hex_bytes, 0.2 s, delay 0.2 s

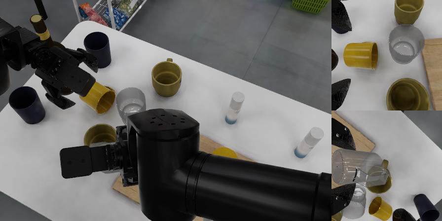R -95 697 293, -27 90 35, -14 -40 91, 66. L -208 741 503, 26 94 23, -55 34 -77, 92. Camera 837, 0 86 51, 100 0 0

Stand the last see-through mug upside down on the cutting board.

7B37EE8138447CD63EB9E800800800800800800009
